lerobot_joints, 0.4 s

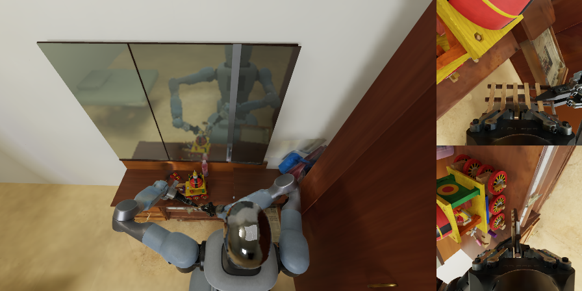R joints 25 76 -93 113 -133 30 -20, 347 211 133, 33 69 -65, -77 -20 -60, 12. L joints -21 -24 89 -77 -78 32 66, 368 248 108, -17 -79 -59, -48 -45 75, 8. Camera -124 76 1340, 66 2 -75, 3 -100 0
{"right_j1.pos": 25.3, "right_j2.pos": 76.3, "right_j3.pos": -92.8, "right_j4.pos": 112.8, "right_j5.pos": -133.2, "right_j6.pos": 30.2, "right_j7.pos": -20.5, "right_grip.pos": 12, "left_j1.pos": -21.0, "left_j2.pos": -24.1, "left_j3.pos": 88.8, "left_j4.pos": -76.6, "left_j5.pos": -78.1, "left_j6.pos": 32.2, "left_j7.pos": 65.9, "left_grip.pos": 7}

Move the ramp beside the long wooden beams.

{"right_j1.pos": 25.3, "right_j2.pos": 76.3, "right_j3.pos": -92.8, "right_j4.pos": 112.8, "right_j5.pos": -133.2, "right_j6.pos": 30.2, "right_j7.pos": -20.5, "right_grip.pos": 26, "left_j1.pos": -21.0, "left_j2.pos": -24.1, "left_j3.pos": 88.8, "left_j4.pos": -76.6, "left_j5.pos": -78.1, "left_j6.pos": 32.2, "left_j7.pos": 65.9, "left_grip.pos": 0}
